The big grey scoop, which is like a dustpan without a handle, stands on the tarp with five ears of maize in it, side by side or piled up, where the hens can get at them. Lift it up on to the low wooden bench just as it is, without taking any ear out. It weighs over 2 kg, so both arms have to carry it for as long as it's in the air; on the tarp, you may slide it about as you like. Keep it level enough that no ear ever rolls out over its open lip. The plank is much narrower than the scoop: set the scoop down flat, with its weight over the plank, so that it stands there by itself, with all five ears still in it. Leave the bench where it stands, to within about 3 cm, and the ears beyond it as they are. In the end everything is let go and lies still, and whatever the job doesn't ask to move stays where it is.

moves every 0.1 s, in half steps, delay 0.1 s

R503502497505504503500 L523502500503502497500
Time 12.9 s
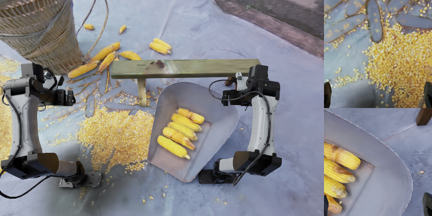C556 R592664373498589546600502501098 L394664370500589545600498504098

R507502494509506504500 L546502501508504492500
R511502485516512506500 L583502502517508485500
R511496479521514509500 L611496497524508480500
R510496475526516514496 L634500493527508475500
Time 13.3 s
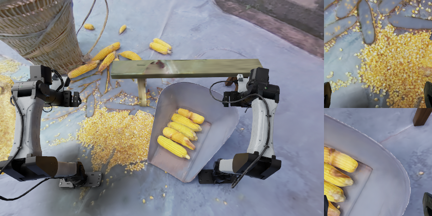C556 R594666372500586551600503496098 L405667372506587549600495497098

R510500475529518515495 L645508492525506469500
R510508473529518517495 L646518490523504467494
R510510473532520519500 L640526491521502468494
R512516472534520520500 L636532490519500470495
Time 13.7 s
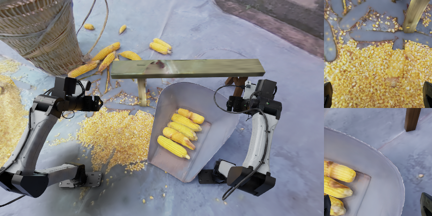C556 R599667368503576565598509484092 L432670372525575561597481482093

R509520471535520522500 L630536492518498473500
R507524471533518523495 L624542493518498473500
R508526473533516523495 L621544496518496475500
R508530473535516522495 L617550497516498475495
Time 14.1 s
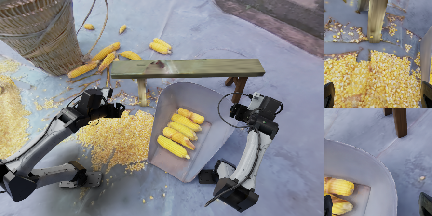C556 R604672363509563577594521472088 L457677372541561568591470472091

R506532474535516522500 L617560499515498480495
R502532477534514520500 L615572500514500482495
R501532481532512519500 L615576500513500484500
R500530484527508518495 L601572499511500487500
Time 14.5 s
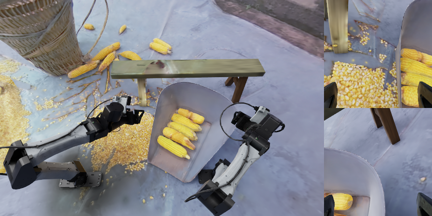C556 R608679358516549586588532465086 L481687372552546572585461464084

R498526484525506516495 L591568500510500489500
R497522488522504513495 L566554500508500492495
R496518491519502512500 L551542499507500494495
R493508498515498509500 L526524497
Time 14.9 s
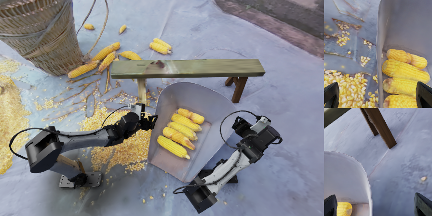C556 R610684355520540589583541463079 L495697372556538573581458459079

R490500501508496506500 L512510497
R488494503507494502500
R490494502504496501500 L504498499
R492494502 L504498499
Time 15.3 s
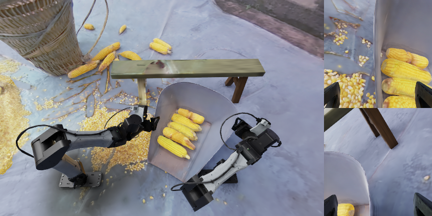C556 R609685355519539590582544464079 L496698372556538574581458459079

R494496501
R494496501
R496498501
hold
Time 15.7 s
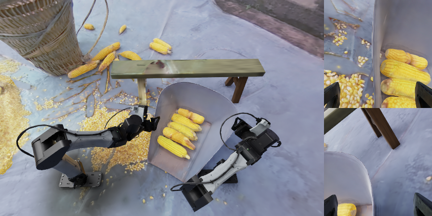C556 R609684355518538591582545465079 L496698372556538574581458460079

hold
hold
hold
R494512501 L505512497
R488524503 L511522495
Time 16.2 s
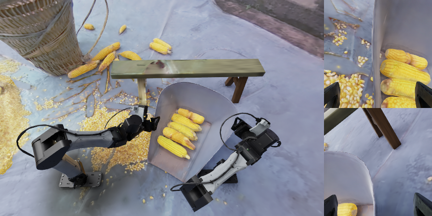C556 R608685356517537591583545466079 L497699372557537574581458459079

R481540505498502500489 L515544492499500502489
R479546507498504500489 L515550492499498502489
R486538503496506501494 L511540495499498502495
R494534501497510503475 L507532496499498502475
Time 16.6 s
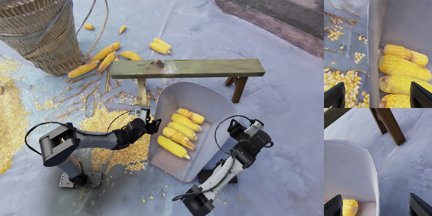C556 R603691357515536592584545469068 L500705371557537574581458459069

R499530502496510501475 L508524498500498500475
R498528500498508500489 L507526496500498500489
R500524500498508500500 L505526497
R502518500498508500500 L501520498
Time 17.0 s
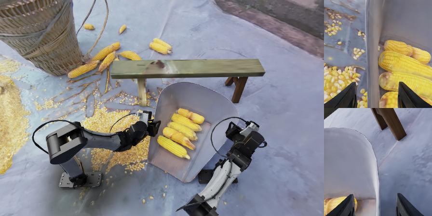C556 R602695357516536592583545468044 L501709370556537574581458459044

R500516502498506500493 L502516500499498502494
R500514502498506499493 L504514499500498502494
R500516500498506499500 L506516499
R500516500498506499500 L506514499
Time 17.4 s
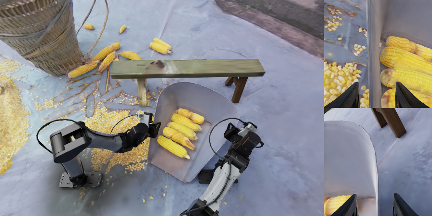C556 R600697358516537592583545467038 L502712370556537574581458460039

R504510499498506499462 L502510500498500500462
R504506501498506499462 L500506500498500500462
R506502500500506498488 L499502502500500500487
R500500500500500500504 L500500500500500500504
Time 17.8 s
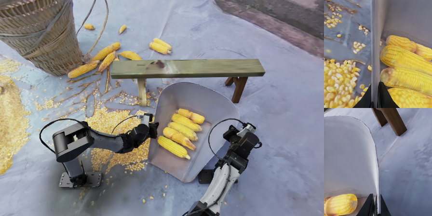C556 R600698358516537592582547467004 L503713370556537574581455462004

R500500500 L500500500500500500500
hold
hold
R502500500500500500495 L500500500500500502496
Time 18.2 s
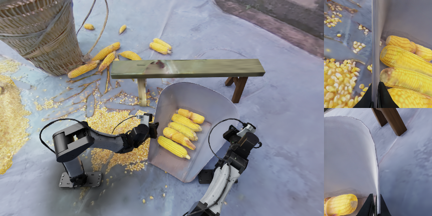C556 R600698358516537592582547467004 L503713370556537574580454462004

R502500500500500500495
hold
hold
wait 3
R500488500 L500486500
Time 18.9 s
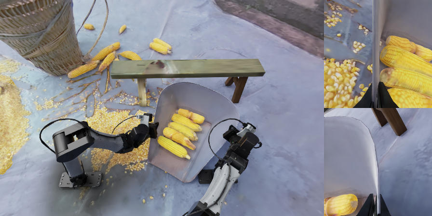C556 R600698358516536592581548467004 L503713370556537574580454463004

R500476500 L498474500
R502454500 L494452501
R502434501 L488432503
R501404504504498493497 L481402507507498496498
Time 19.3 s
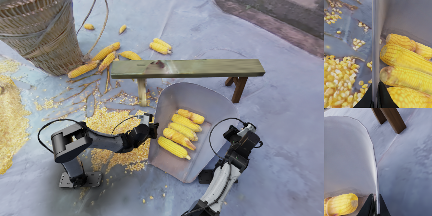C556 R600698358514541590580549466004 L502713368556542572581454464004

R503378505510498491497 L475374515513496495497
R501342512515502488497 L472342521519494493497
R496310517522504482497 L472312528524494490497
R494276524530506480497 L469286539530490486497
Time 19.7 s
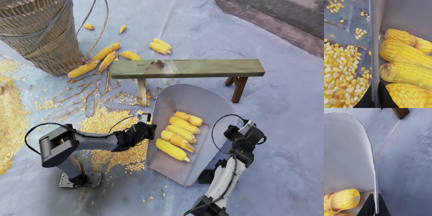C556 R597695357506554584579549463004 L498709363555552565582453467004

R488252528538508478497 L465262548535488485497
R483242531542508479497 L458252554540488486497
R479246530541508481497 L452252554540488486497
R476256529539508484497 L449254552540490486497
